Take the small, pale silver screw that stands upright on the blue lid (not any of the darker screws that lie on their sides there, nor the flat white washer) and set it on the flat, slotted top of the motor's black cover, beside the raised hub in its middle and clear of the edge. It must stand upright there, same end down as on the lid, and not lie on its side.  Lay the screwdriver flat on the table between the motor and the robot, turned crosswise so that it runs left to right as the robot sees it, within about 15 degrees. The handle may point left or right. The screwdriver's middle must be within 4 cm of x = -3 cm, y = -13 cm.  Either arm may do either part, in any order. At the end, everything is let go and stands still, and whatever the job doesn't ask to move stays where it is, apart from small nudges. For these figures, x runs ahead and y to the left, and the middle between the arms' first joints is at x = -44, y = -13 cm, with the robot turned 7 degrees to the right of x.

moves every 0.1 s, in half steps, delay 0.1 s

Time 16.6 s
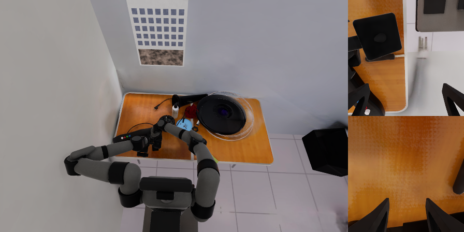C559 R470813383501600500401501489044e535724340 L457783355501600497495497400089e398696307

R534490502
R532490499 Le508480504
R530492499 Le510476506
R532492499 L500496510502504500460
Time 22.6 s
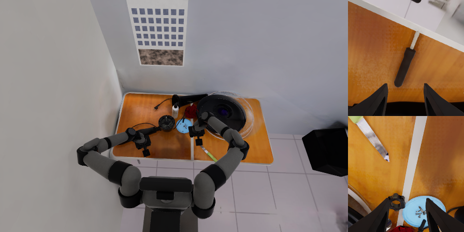C559 R540794384501600500401501489044e578702326 L450807370498600500407498464044e405700318

L500510500498514498500
L502508498498514498500
L502504498498508498500
L500504496498510496500
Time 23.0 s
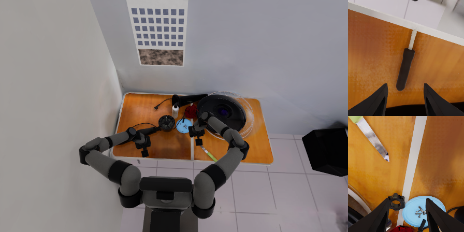C559 R540794384501600500401501489044e578702326 L450810371498600500404498474044e406702320

L500506498498514496500
L498508498496514498500
L502506498496514498500
L504506498498514498500
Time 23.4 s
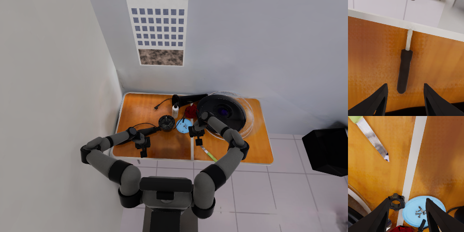C559 R540794384501600500401501489044e578702326 L450811371498600500401498483044e407704321

L502504496498508498500
L500504496498508496500
L498506496498510496500
L498506496496510498500
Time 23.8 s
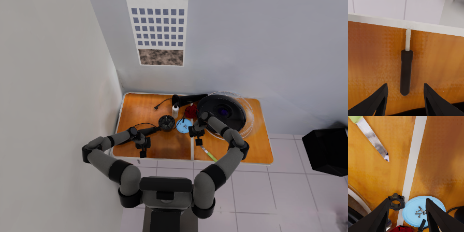C559 R540794384501600500401501489044e578702326 L450813371499600501400499490044e408705322

L502504496496508498500
L504500498
L502498496
L500496494
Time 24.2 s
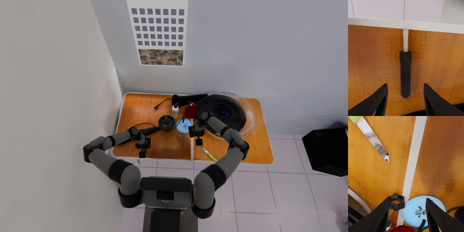C559 R540794384501600500401501489044e578702326 L450814371499600501400499496044e409706323

L498496496
L498496496
L500496496
L502498494
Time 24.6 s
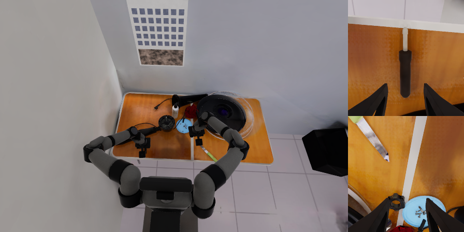C559 R540794384501600500401501489044e578702326 L450814372499600501400500495044e409706323

hold
hold
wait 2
L500508502
L500514502
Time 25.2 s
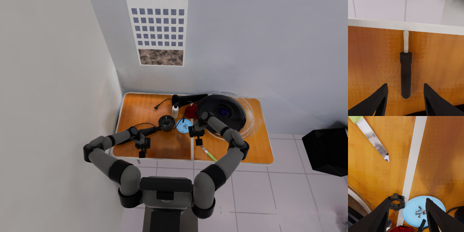C559 R540794384501600500401501489044e578702326 L450814371500600500400500495044e409705323

L500518502
L500518502
L498516502
L500514502
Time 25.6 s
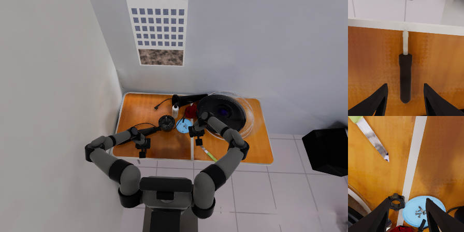C559 R540794384501600500401501489044e578702326 L450817371500600499400500495044e410707324

L498514502
L498514504
L498508504
L500506504
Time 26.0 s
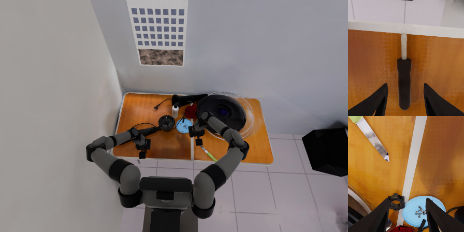C559 R540794384501600500401501489044e578702326 L449819371500600499400500496044e411708325

L502508506
L502512504
L500512504
L500510504
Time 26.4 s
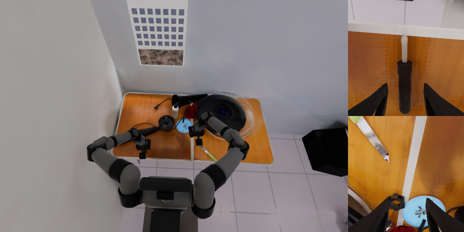C559 R540794384501600500401501489044e578702326 L450820371500600499400500496044e411709325

L498510506
L500510506
L500512506
L500508506
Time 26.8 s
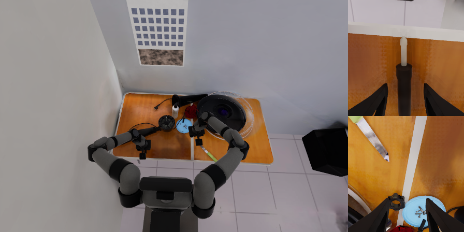C559 R540794384501600500401501489044e578702326 L450822371500600499400500496044e411711325

L500504506
L500502506
L500502506
hold
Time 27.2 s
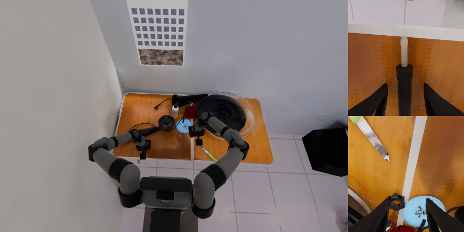C559 R540794384501600500401501489044e578702326 L450823371500600499400500496044e412711326

hold
hold
L498500502500500500495
L500500500500500500495
L500500500500500500490
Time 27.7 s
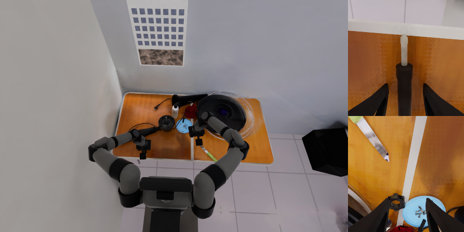C559 R540794384501600500401501489044e578702326 L450823372500600500400500496041e412712326

L500500500500500500490
L500500498500500500490
L500500498500500500490
L500500500500500500490
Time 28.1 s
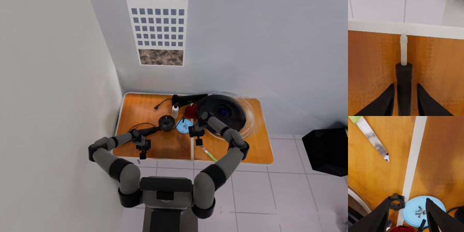C559 R540794384501600500401501489044e578702326 L450823372500600500400500496025e412712326

L500500500500500500490
L500500500500500500491
L500500498500500500491
L500500498500500500495
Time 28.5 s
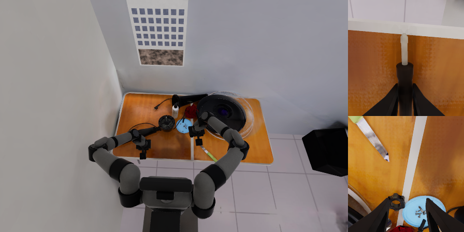C559 R540794384501600500401501489044e578702326 L450823372500600500400500495017e412712326

L500500500500500500495
L502486502500494500495
L500474500500488500505
L506470500500474500500
